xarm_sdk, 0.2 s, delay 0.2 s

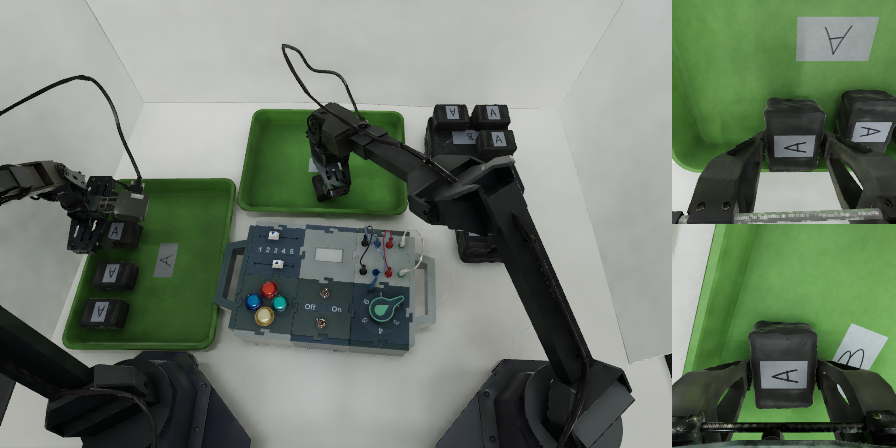R 451 36 29, -1 1 -100, 94 33 -1, 53. L 321 467 52, 2 2 -100, -100 0 -2, 52. Camera -3 0 746, 44 3 -90, 1 -100 -2
right.set_servo_cartesian([451.1, 35.9, 28.5, -179.6, -0.6, 109.2])
right.set_gripper_position(673)
left.set_servo_cartesian([320.7, 466.5, 51.7, -178.9, 0.9, -90.0])
left.set_gripper_position(670)

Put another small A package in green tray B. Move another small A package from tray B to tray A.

right.set_servo_cartesian([448.3, 39.3, 28.8, -179.8, -0.6, 109.5])
right.set_gripper_position(447)
left.set_servo_cartesian([313.6, 463.9, 34.6, -179.8, 0.2, -89.9])
left.set_gripper_position(444)
